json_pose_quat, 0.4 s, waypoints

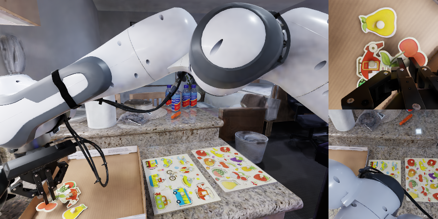R 507 551 53, 0 -7 -100, -39 92 -6, 12. Camera 10 421 413, 87 -43 -25, -44 -90 0
{"arm": {"position": [0.507, 0.551, 0.053], "rotation": [0.005, 0.201, -0.979, 0.032], "gripper": 0.012}}

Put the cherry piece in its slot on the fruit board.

{"arm": {"position": [0.499, 0.542, 0.083], "rotation": [0.000, 0.204, -0.979, 0.005], "gripper": 0.000}}
